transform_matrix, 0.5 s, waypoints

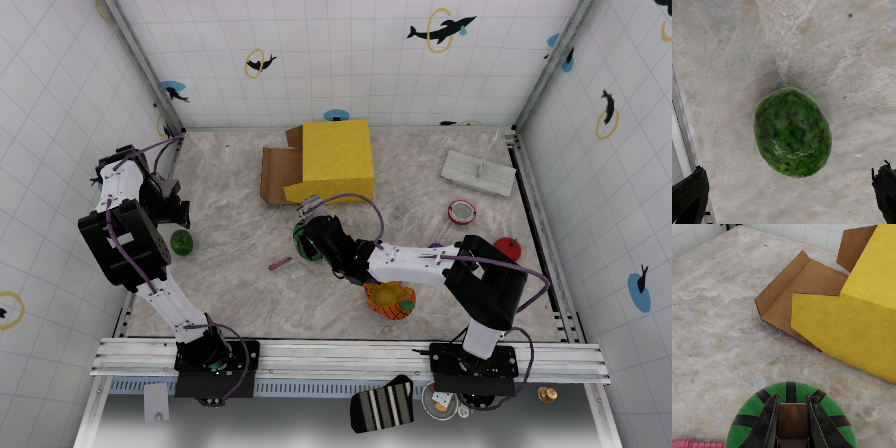R 297 88 158, 76 47 -44, 53 -85 1, 15. L 317 462 106, -1 0 -100, 4 -100 0, 86. Camera -165 -14 946, 50 4 -87, 2 -100 -3
right matrix: 0.373 0.529 0.762 0.297 0.243 -0.848 0.470 0.088 0.896 0.010 -0.445 0.158; gripper: 0.015
left matrix: 0.999 0.037 -0.007 0.317 0.037 -0.999 -0.004 0.462 -0.007 0.004 -1.000 0.106; gripper: 0.086

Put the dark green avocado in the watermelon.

right matrix: 0.475 0.519 0.710 0.306 0.087 -0.831 0.549 0.074 0.876 -0.199 -0.440 0.166; gripper: 0.000
left matrix: 0.999 0.037 -0.008 0.317 0.037 -0.999 -0.005 0.462 -0.008 0.005 -1.000 0.105
